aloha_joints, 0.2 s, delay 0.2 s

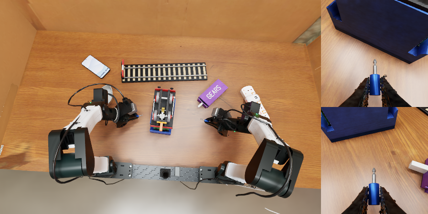R joints -18 87 37 -41 -53 -89, 238 -193 74, 24 75 -61, 94 -34 -5, 11. L joints 8 90 39 -35 49 73, 248 158 65, 15 -74 -66, -93 -32 15, 11. Camera 28 31 901, 31 1 -95, 5 -100 1
[0.139, 1.573, 0.677, -0.607, 0.852, 1.274, 0.11, -0.319, 1.512, 0.644, -0.720, -0.924, -1.549, 0.12]

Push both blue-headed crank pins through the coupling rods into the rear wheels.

[0.137, 1.668, 0.917, -1.013, 0.883, 1.658, 0.00, -0.055, 1.477, 0.770, -0.814, -0.918, -1.361, 0.00]
